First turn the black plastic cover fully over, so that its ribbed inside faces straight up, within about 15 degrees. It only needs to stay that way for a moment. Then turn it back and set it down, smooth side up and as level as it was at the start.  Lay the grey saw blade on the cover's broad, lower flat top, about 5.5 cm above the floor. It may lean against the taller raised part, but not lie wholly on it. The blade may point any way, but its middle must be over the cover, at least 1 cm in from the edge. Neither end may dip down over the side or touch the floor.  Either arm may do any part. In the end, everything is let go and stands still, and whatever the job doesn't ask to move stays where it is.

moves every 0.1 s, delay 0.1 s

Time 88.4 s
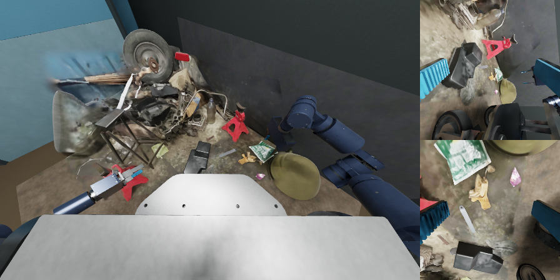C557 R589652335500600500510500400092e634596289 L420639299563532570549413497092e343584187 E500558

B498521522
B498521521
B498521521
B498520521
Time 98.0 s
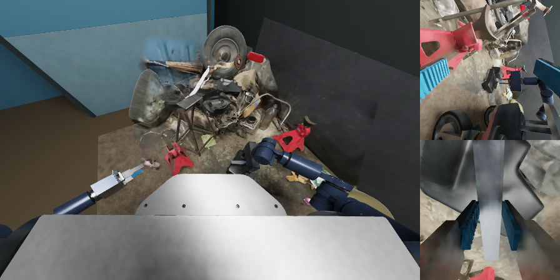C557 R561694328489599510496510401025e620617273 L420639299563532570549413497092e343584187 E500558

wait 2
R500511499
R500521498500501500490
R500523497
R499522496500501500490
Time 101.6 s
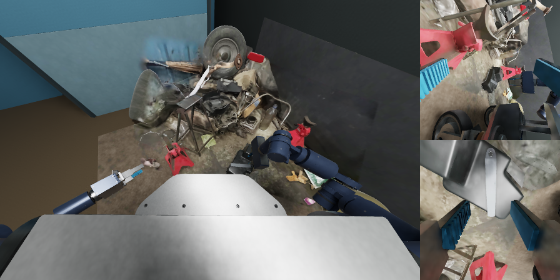C557 R564674324489599511494511401045e626614275 L420640299563532570549413497092e343584187 E500558

hold
hold
hold
hold
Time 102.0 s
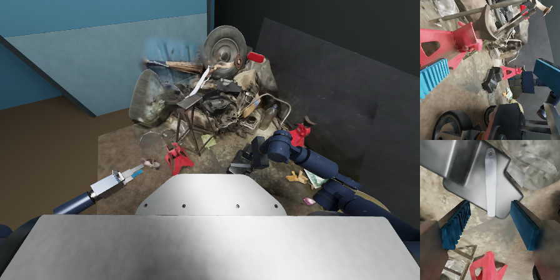C557 R564674324489599511494511401045e626614275 L420640299563532570549413497092e343584187 E500558

hold
hold
hold
hold
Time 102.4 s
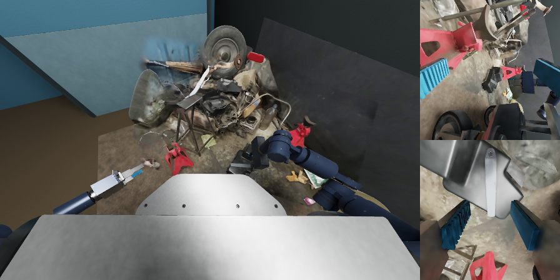C557 R564674324489599511494511401045e626614275 L420640299563532570549413497092e343584187 E500558

done
